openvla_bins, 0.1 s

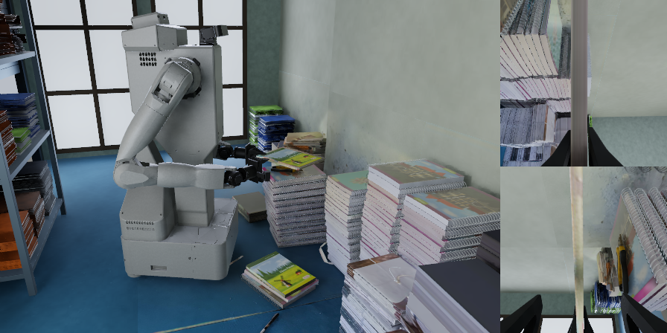R 77 0 1774, 74 -23 64, 0 94 34, 65. L 70 -58 1924, 94 9 -32, -2 -94 -34, 13. Camera 1159, 0 -94 -34

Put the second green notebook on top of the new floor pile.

136 125 134 128 126 127 186 128 128 128 128 128 128 0
